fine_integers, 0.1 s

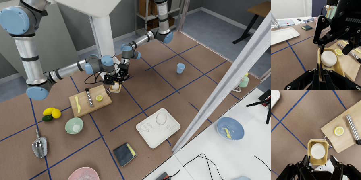R 311 -109 162, -14 12 -98, -67 -74 0, 88. L 312 -47 126, 43 -53 -74, -68 -72 12, 8. Camera 1066 -398 1074, -51 34 -79, 56 83 -1
31062,-10934,16215,-28562,11094,2656,8780,31157,-4711,12553,24586,-9151,8811,776

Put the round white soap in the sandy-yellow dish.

33826,-13498,21336,-28543,11089,2673,8780,31161,-4714,12551,24586,-9162,8794,30
